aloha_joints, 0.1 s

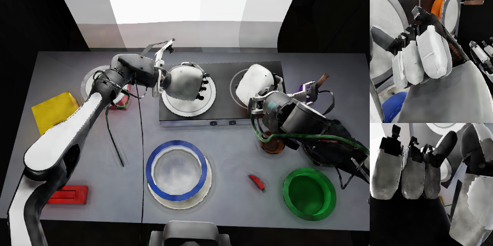R joints -7 -55 50 -37 -35 -61, 468 -199 193, -10 -9 -99, -83 -54 13, 11, tips 44 90 64, 46 52 70, 26 75 5, 39 74 -10, 51 73 -28. L joints 16 -96 122 -74 66 -149, 577 23 112, 35 -4 -94, -23 -97 -5, 0, tips 21 -84 72, 19 -57 73, 18 -73 13, 35 -73 3, 51 -72 -7. Camera 150 -8 870, 36 4 -93, 2 -100 -4
[0.285, -1.671, 2.134, -1.291, 1.156, -2.603, 0.00, 0.021, -0.084, 0.072, 0.019, -0.057, 0.073, 0.018, -0.073, 0.013, 0.035, -0.073, 0.003, 0.051, -0.072, -0.007, -0.118, -0.953, 0.868, -0.645, -0.604, -1.063, 0.11, 0.044, 0.090, 0.064, 0.046, 0.052, 0.070, 0.026, 0.075, 0.005, 0.039, 0.074, -0.010, 0.051, 0.073, -0.028]

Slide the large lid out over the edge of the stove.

[0.285, -1.671, 2.134, -1.290, 1.156, -2.603, 0.00, 0.021, -0.084, 0.072, 0.019, -0.057, 0.073, 0.018, -0.073, 0.013, 0.035, -0.073, 0.003, 0.051, -0.072, -0.007, -0.183, -0.990, 0.932, -0.893, -0.597, -0.785, 0.00, 0.044, 0.084, 0.062, 0.045, 0.058, 0.067, 0.026, 0.075, 0.005, 0.039, 0.074, -0.010, 0.051, 0.073, -0.028]
